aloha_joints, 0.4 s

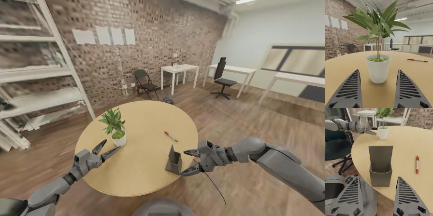R joints -76 -52 7 -136 14 -41 56, 354 -102 92, 23 68 -70, 94 -33 -1, 119. L joints 76 18 -26 -85 -20 -15 -49, 491 366 71, 91 -39 -15, -40 -92 0, 119. Base. Camera 49 27 657, 84 -1 -54, 0 -100 1
[1.324, 0.307, -0.455, -1.482, -0.357, -0.260, -0.862, 0.99, -1.321, -0.900, 0.121, -2.373, 0.253, -0.711, 0.973, 0.99, 0.000, 0.000, 0.000]

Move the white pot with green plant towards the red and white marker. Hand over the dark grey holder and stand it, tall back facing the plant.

[1.193, 0.303, -0.380, -1.404, -0.297, -0.243, -0.810, 0.99, -1.215, -0.870, -0.061, -2.318, 0.203, -0.711, 0.905, 0.99, 0.000, 0.000, 0.001]
